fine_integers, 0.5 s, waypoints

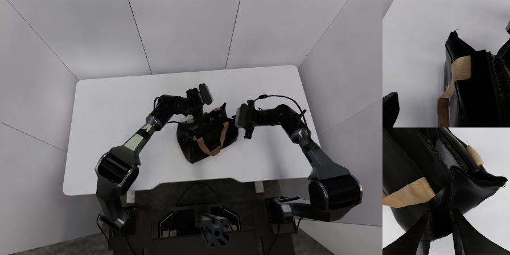R 332 -155 192, 29 55 -78, 96 -20 21, 20. L 389 -44 204, 27 -58 -77, -95 -29 -11, 100. Camera 10 29 991, 36 -1 -93, -6 -100 -1
33226,-15485,19194,-20755,-18177,-9001,1996,38907,-4403,20392,21348,-16418,8560,10016

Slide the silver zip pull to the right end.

33227,-15471,19202,-20750,-18187,-9000,0,39215,-5221,20251,21330,-16571,8477,10018
